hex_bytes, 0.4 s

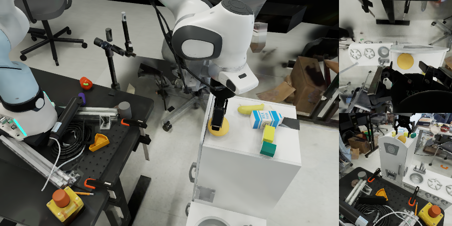R 144 579 537, -1 100 0, 25 0 97, 90. Camera 744, 0 72 70, 100 0 0

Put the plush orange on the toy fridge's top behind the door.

7F080C8A17FD81E801009
